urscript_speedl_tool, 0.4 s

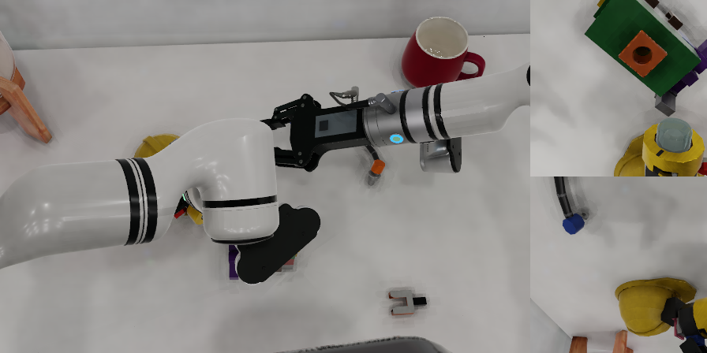R 3 628 350, -84 52 14, -8 14 -99, 30. L -95 681 315, -24 87 43, -76 11 -64, 18. Camera 775, 0 90 43, 100 0 0

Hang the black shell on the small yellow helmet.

speedl(in_tool([0.000, 0.000, 0.000, 0.00, 0.00, 0.00]), a=5) # right
rq_move(134) # right
speedl(in_tool([0.007, 0.002, 0.012, 0.00, 0.00, 0.00]), a=5) # left
rq_move(235) # left
